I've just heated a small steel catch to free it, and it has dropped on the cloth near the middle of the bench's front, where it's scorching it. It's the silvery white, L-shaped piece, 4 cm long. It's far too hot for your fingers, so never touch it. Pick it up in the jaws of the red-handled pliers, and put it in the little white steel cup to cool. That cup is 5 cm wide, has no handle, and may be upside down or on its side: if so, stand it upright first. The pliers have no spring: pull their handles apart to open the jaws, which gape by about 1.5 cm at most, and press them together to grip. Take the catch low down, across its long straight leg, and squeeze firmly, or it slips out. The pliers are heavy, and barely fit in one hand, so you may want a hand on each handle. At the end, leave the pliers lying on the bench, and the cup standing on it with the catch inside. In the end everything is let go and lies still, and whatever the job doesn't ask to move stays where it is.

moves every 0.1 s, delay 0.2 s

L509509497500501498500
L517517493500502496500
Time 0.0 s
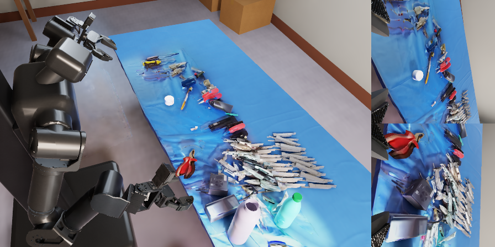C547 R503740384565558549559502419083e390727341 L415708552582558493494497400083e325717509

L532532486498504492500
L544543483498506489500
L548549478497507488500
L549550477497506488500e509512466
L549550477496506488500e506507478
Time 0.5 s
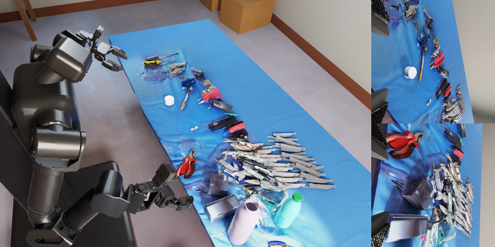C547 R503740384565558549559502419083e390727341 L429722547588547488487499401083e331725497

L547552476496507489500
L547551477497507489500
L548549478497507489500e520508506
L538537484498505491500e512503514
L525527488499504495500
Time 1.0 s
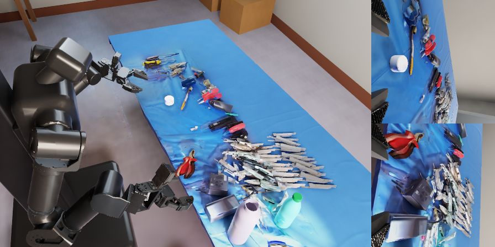C547 R503740384565558549559502419083e390727341 L454747537594526477476500403083e338730486

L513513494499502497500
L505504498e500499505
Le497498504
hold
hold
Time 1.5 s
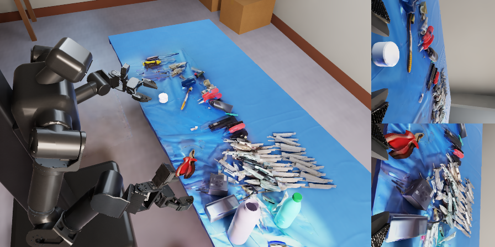C547 R503740384565558549559502419083e390727341 L463755533594518472472500404083e342731490

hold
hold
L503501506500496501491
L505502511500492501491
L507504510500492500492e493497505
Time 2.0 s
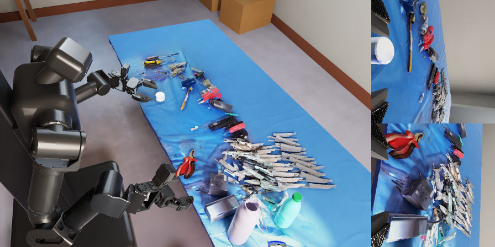C547 R503740384565558549559502419083e390727341 L463756533595519473473500404082e342731491

L507508510500493500500e491495510
L505514503
L504515498
L504512499e497497512
L504509500e495495515
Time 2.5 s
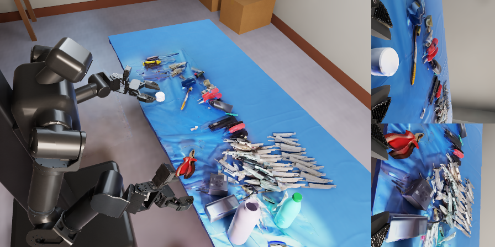C547 R503740384565558549559502419083e390727341 L466760537597520483483500401074e340730492

L501506499
L500502499
L500500500
hold
L500500500500500500460
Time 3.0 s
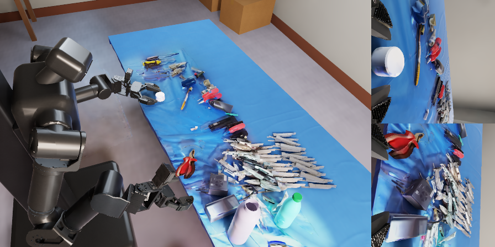C547 R503740384565558549559502419083e390727341 L467763537597519483483500401074e340730496

L500500501500500500460
L500500501500500500460
L500499500500500500460
L500499500500500500460
L500500500500500500460
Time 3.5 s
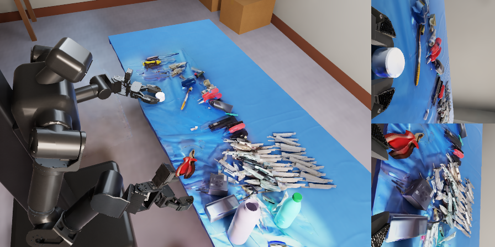C547 R503740384565558549559502419083e390727341 L467763537597519483483500401050e340729496

L500500500500500500460
L501493500504500499490
L501487500508500498490
L504477494520501497490
L507472489530501497490e482490508
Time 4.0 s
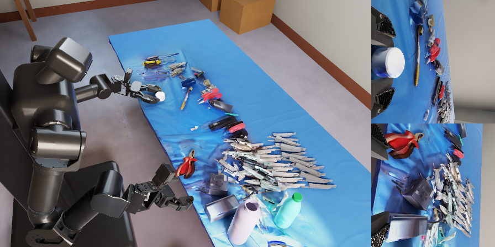C547 R503740384565558549559502419083e390727341 L468762537597519484483504401050e339729496

L511468481536503497490e481488510
L512471476539504498490
L513476475539503498490
L513481475539503498490
L514490475540503500490
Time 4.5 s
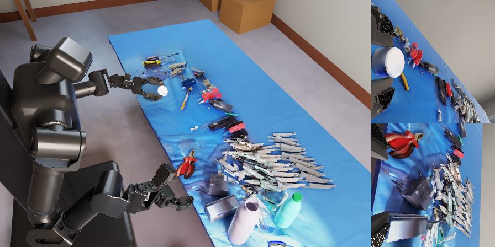C547 R503740384565558549559502419083e390727341 L473747531598521495483560422050e333726499

L515496476540503501490
L515498475539503502490
L515497476539503502490
L515496475539504503490
L515497475539504505490
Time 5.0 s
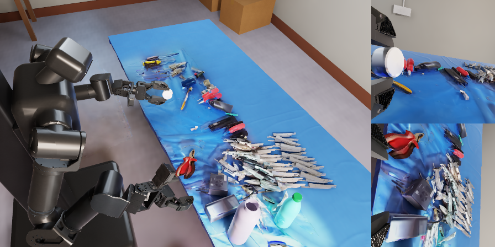C547 R503740384565558549559502419083e390727341 L480744521597522507479597485050e333725500

L516497476539503505490
L516496476539503505490
L515503477539504507490e519504512
L514508480539504508490e521503514
L511518484539503509490
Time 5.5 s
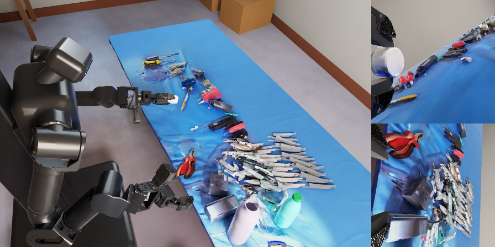C547 R503740384565558549559502419083e390727341 L487743509596523519471578555050e339728502

L510525485538503510490
L508528487535503511490
L508525488533503510490
L506519492522502506490
L504514496512502503490
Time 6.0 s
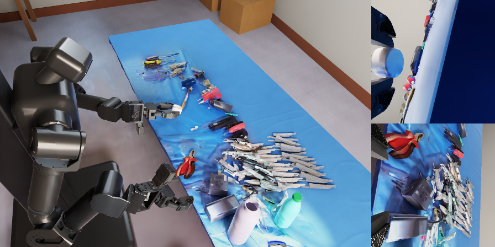C547 R503740384565558549559502419083e390727341 L491755502593523530466519592050e349729507

L502509499506501501490
L500507500503500501490
L500503500
hold
hold
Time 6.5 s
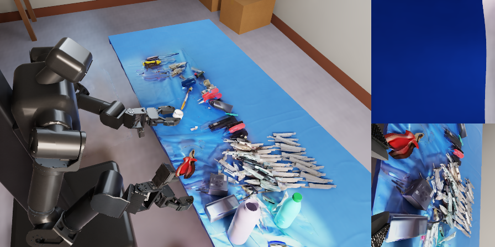C547 R503740384565558549559502419083e390727341 L492761501592523532467500595050e353730507

hold
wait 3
L500500500500500500518
L500500500500500500518
L500500500500500500517
L500500500500500500508
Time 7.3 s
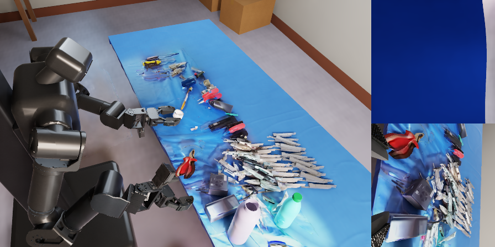C547 R503740384565558549559502419083e390727341 L493761501592522532467500594055e353730507

hold
hold
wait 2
L495497498
L490495496
L479491493
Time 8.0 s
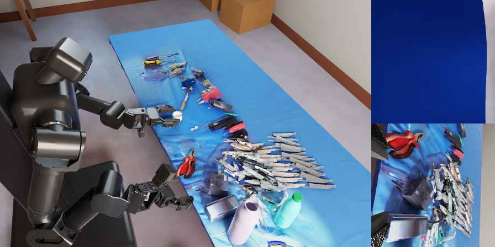C547 R503740384565558549559502419083e390727341 L492761501592522532467500594067e352730507

L471489490
L474481490494499497500
Re500496492 L479474492488497494500
Re500495491 L489468497477494489500
R501501496 L497468500469493484500
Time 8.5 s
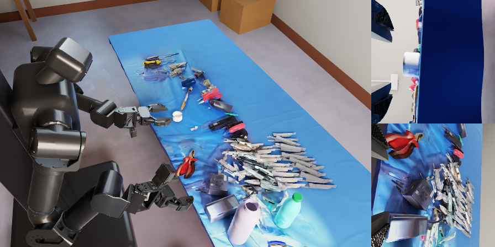C547 R503740385565557550559503419083e390727341 L482753497592521532466507594067e344727507

R500502503499499501500 L500475501466493482500
R499502507499497501500 L500484501466494482500
R500504512498494501500 L500490502466494483500
R500506517497492502500 L500490502465494483500
R499508522495490503500 L500491501465496483500e502503483
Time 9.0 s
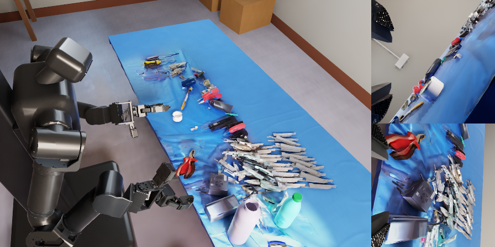C547 R503741386563559550561502421083e392726338 L481739496594512533468566568067e339729496

R498509525495489503500e531489478 L500493501465497483500e502502492
R499510526495488504500e534488480 L501495499465500483500
R500511523494489504500 L502495498464501483500
R499510525494489503500 L500496500464501483500
R498510526494488503500 L500496502465501483500e497498503
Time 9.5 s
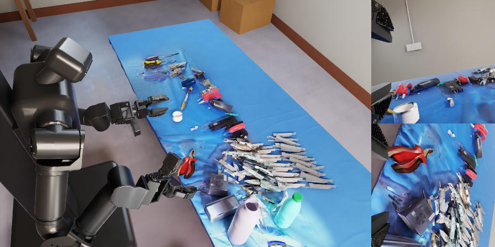C547 R503745397550567555575499434083e406722330 L482735496595503531494599510067e339731488

R498510525494488504500 L500497503465501484500e497498506
R498511525494488504500 L501495502465502484500
R498511524494488504500 L500496502465504485500
R498511524494488504500 L500498504464505486500
R499511523494489504500 L500499505464506487500e497497511
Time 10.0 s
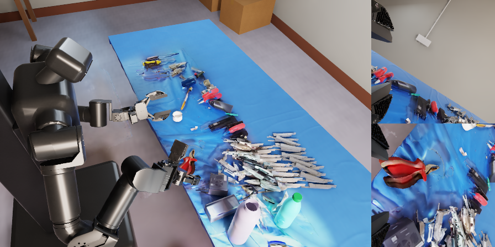C547 R502750410534575556587497451083e424717328 L483733495596494528522581445067e337730487

R498511523494489504500 L500500505465507487500e500498513
R498510520495490503500e534481504 L501500504466508487500
R498509517495491503500e530481504 L501500504465507487500
R501506510496495502500 L501500504464507489500
R500503507498497501500 L501501503464508490500e506502504
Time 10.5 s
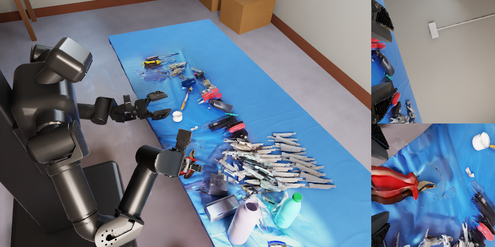C547 R501755422518582554595499470083e442711330 L483732494597486521524521405067e336729490

R499502502 L501500503464509491500e505501509
R499502499 L502501500464512493500
R500501498 L502499500463512494500
R500501498e503493495 L501499500463511494500
R500501498e503492494 L501498500464511494500
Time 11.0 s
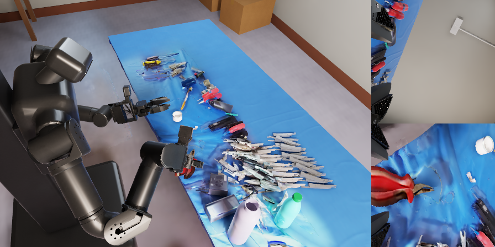C547 R501756425515584553597499475083e447708332 L484732495597483514505452412067e338730490

R501500497 L501500500465512494500
L500499501474509495500
L500499502482505497500
L500499502491503499500
L500499502e500499506
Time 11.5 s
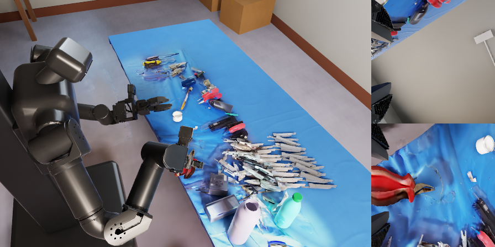C547 R501757424514584552597499474083e448707331 L485731494598479507485412455067e338730491

L500499502
hold
hold
hold
R503509505
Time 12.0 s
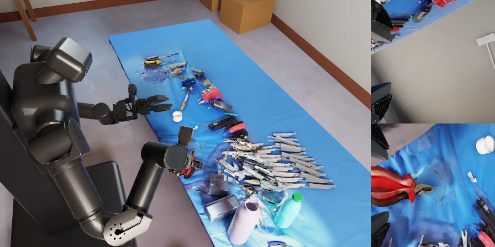C547 R501757424514584552597500474083e448707331 L485731494598479506483410459067e338729493

R505519509
R504526513
R505528514
R503521511
R501514507
R501506504
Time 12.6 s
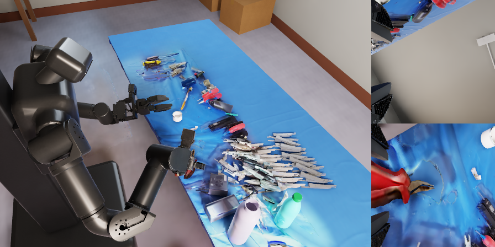C547 R504767429515584552597499474083e448709335 L485731494598479506483410459067e338729493

R500502502
hold
hold
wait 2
R500500501500499500460 L500500500500500500474
R500500500500499500460 L500500500500500500474
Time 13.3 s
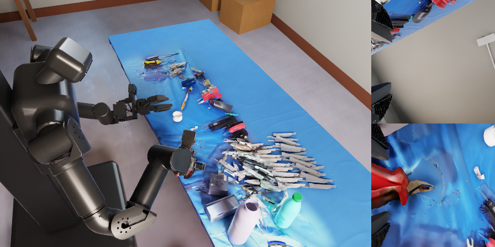C547 R504769430514584552597500474083e448710336 L485731494598479506483410459067e338729493

R500500499500500500460 L500500500500500500478
R499500498500500501460 L500500500500500500491
R498500499500500501460
R499500499500500500460
hold
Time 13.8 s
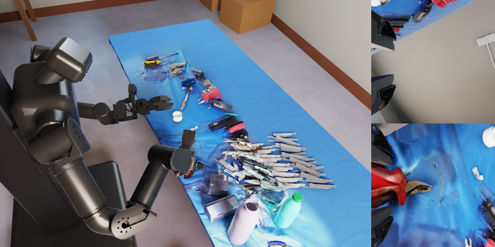C547 R505769431514584553597500475069e449710336 L485731494598479506483410459042e338729493

hold
R499493499
R499486499
R502472506501501500490
R505460513503502499490
R509458533508503498490
R513462547510505498490
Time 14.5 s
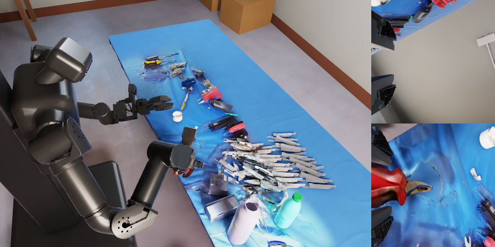C547 R504763431513584552596501473069e450710339 L485731494598479506483410459042e338729493

R513469559513508499490 Le502499507
R516474565515509499490 Le502499508
R515478568515509500490e497517553 L506504497501497499500
R516477567515510499490 L512508495502493498500
R517475568515510499490 L515509492502492498500
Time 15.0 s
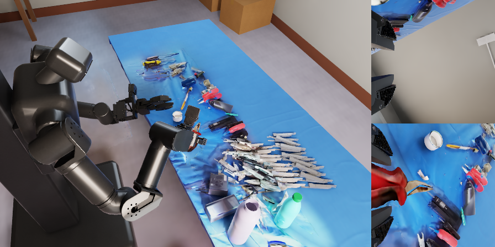C547 R510748458522572566592506462069e452718360 L485731494597479507483410459042e339730494

R515476568515509500490 L515508493501492498500e523509486
R513478563514508500490 L514508494501492498500e525508491
R513479558513508499490e496497533 L515508492502493499500
R510485541509506499490e502494517 L515509492502492499500
R507490525506503499490 L514508493501492498500
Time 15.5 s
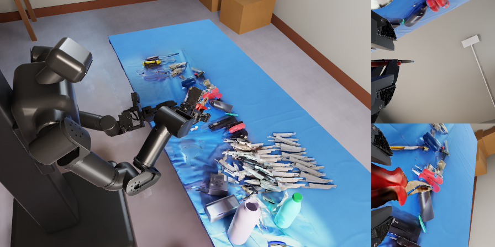C547 R517737491535554577585517449069e447722385 L492736492595476520487412453042e349734485

R504493512503501500490 L509504495500496498500e519503499
R500494506 L503500499e509501511
R501494503
R501495502
R501494502
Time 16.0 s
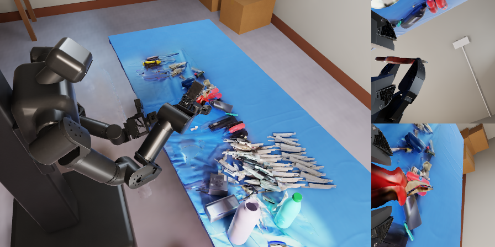C547 R519735500538549578582520447069e447721390 L497738490592473527489413452042e358736480

R501494502
R500495502
R500497502
R500497501
hold
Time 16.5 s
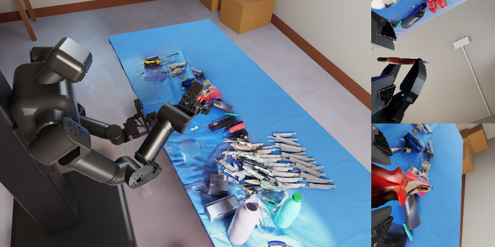C547 R520735500538549578582520447069e447721391 L496738490592473527489413451042e358736480

hold
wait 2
L509499502
L517497504501500501500
L525493506
L528491508e529501515
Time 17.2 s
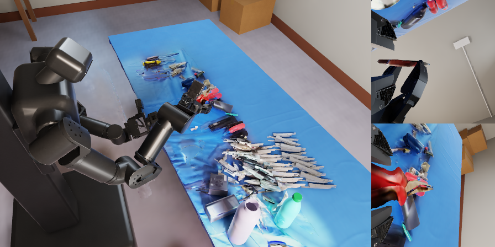C547 R519734501539548579583520447069e447721391 L499738490593474527490413451042e360736481

L522492506e525500518
L514493502
L507497499
L502499500
hold
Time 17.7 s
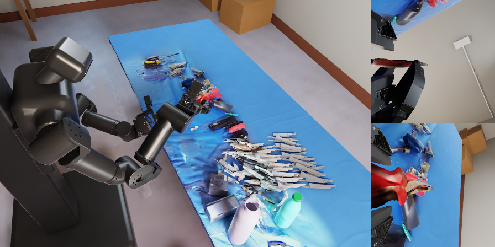C547 R520734501539548579583520447069e447721391 L508736493593474527490414451042e369736486

hold
L500500499500500500460
L500500499500500500460
L500499499499500500468
L500501500499499500486
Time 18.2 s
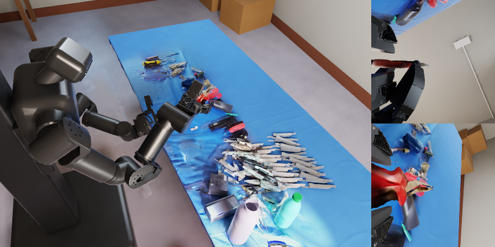C547 R520734501539548579582520447069e447721391 L509735493593474527490414450024e370736486

L500501501500499500485
L500501500500500500485
hold
hold
hold
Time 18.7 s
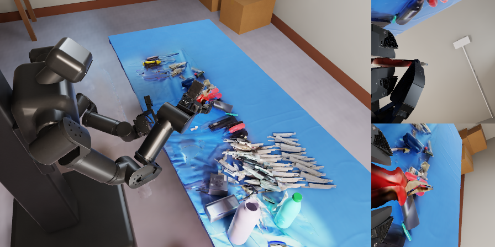C547 R520734501539548579582520447069e447721391 L509735493592474528490414451015e370736485

hold
R500500501500500500514
R500500501500500500514
R499500500500500500512
R499502499500500500508 L500495500
R500504499 L500494500
R500504498 L500494500
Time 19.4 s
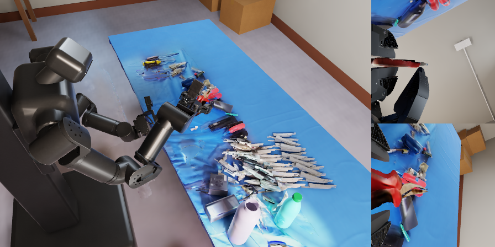C547 R520733501539547579583520447080e448721391 L509737493593475527491413451015e369736485

R501504498 L500495500
R501503499 L500497500
R496497491
R492492484499499500500 L500500500499501501490
R491489478496494499500 L495501498493505506490e488498524
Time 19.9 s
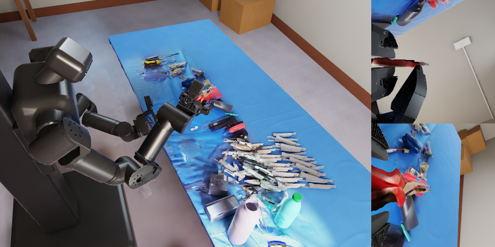C547 R519733500539548579583520447082e448720389 L509736493593474527490413451015e369736486

R491489476493490498500e528484471 L489504496488508511490e477495535
R495491479490487496500e539472469 L484503491485512515490
R499497483487484495500 L482503490482514517490
R497500486487483497500 L481500493481514517490
R497500486487483497500 L481501494481514517490
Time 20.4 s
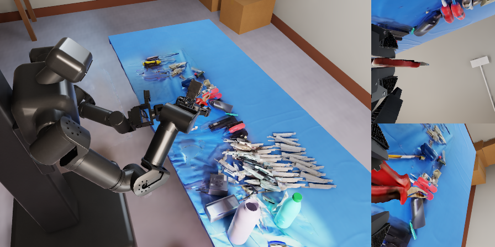C547 R514731490526557578591513460082e458714379 L504738491598497518502405469015e361733499

R497501485486483497500 L481500494482514517490
R499501485486483496500e528452490 L481500495482513517490e485483527
R499500486487483496500e523453492 L481499494481513517490e489484523
R499501484487483496500 L481499494481514517490
R498502485487483496500 L482499496482514516490
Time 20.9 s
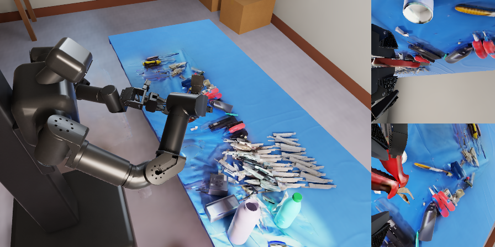C547 R511731483504573568599503490082e473693373 L495740487594531488531405501015e351725517

R499502485487483496500 L482498496482514516490
R499501485487483497500 L483500496482513517490
R499501484487484497500 L483500496482513517490
R500501489490488497500 L488498497486510512490
R500500493493491498500 L492497499491507507490e507507494
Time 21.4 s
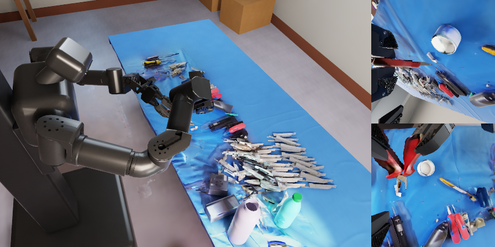C547 R508732475489587548598500522082e479675373 L484742483573548452562425520015e352718527

R500500497497496499500 L495498499496504503490e503509491
R501499500 L500497498
L499498498
L498499497
L498499497
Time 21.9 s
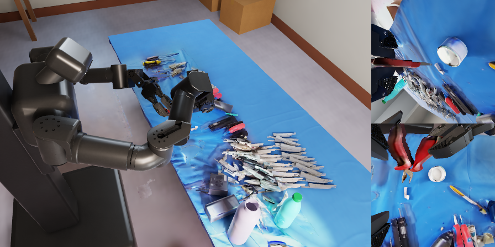C547 R508733472487591540595500532082e480669376 L482742483565549442571433522015e354718527

L498499497
L499499498
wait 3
L507502502
L515504505499500501490
L517505506
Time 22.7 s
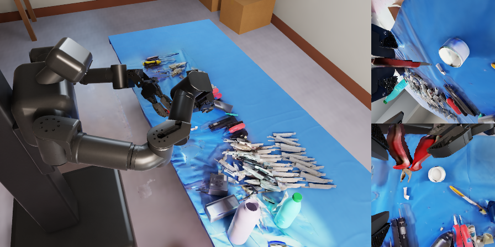C547 R508733472487591540595500532082e480669376 L482742483564549441571433522015e355719527

L516506505e515512486
L509508502e509513483
L506506501
L503506502
L502505501
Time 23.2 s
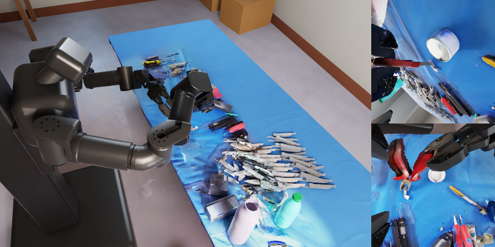C547 R508733472487591540595500532082e480669376 L488745485564549441572434523015e362723523

L501503499e500505493
Le500505493
hold
hold
hold
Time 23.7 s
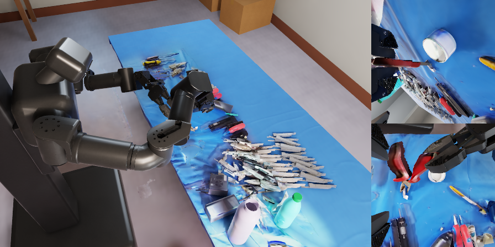C547 R508733472487591540595500532082e480669376 L489746485564549441571434523015e363724521

hold
L502501501
L505501502
L505502502
L503502500e503505492
L501502499e502505491
hold
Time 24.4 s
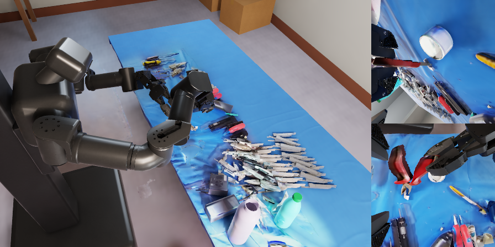C547 R508733472487591540595500532082e480669376 L490747486564549441571434523015e364724521

L500502501
L500502501
hold
R499501491503499496462
R497501482507498492462
R492504467512496487465
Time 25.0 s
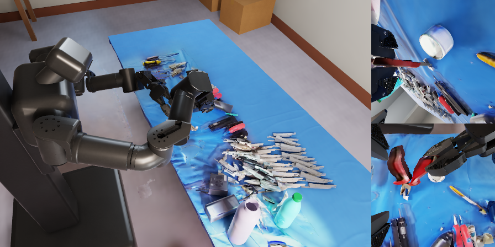C547 R508732472488591540595498532081e479670372 L491747486564548441571433523015e364725519

R486505460517494483476
R478508466518495481492 Le500504492
R471509479517495481500 Le500505491
R460510496517494482500
R458512507517495482500
